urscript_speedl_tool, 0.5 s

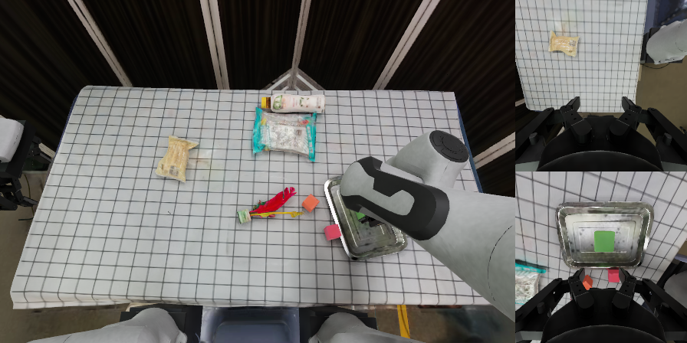R 271 739 208, -14 99 -3, 22 0 -98, 69. L -449 544 205, 1 100 -1, -2 -1 -100, 85. Camera 846, 0 92 38, 100 0 0

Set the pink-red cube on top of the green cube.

speedl(in_tool([-0.039, 0.050, 0.090, 0.00, -0.25, -0.02]), a=5) # right
rq_move(46) # right
speedl(in_tool([0.000, 0.000, 0.000, 0.00, 0.00, 0.00]), a=5) # left
rq_move(0) # left
